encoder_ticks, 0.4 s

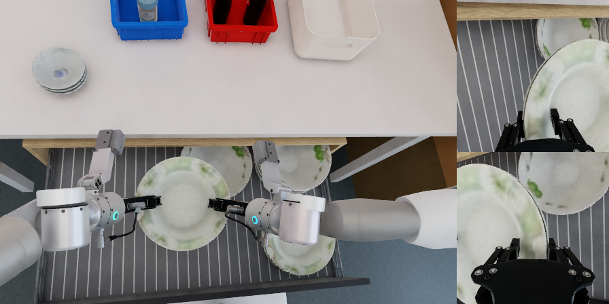R joints 47 21 -93 -107 122 -7 -65, 275 80 3, 26 35 -90, -4 -93 -37, 34. L joints -51 80 97 -116 -112 19 18, 285 240 1, 25 -37 -89, -4 -93 38, 36. Camera 150 195 728, 32 -18 -93, -5 -98 17
2586,2290,991,833,3432,1967,1312,34,1463,2959,3154,726,778,2262,2250,36

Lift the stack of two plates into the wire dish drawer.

2529,2290,929,895,3374,1960,1399,15,1545,2891,3211,779,824,2136,2236,15
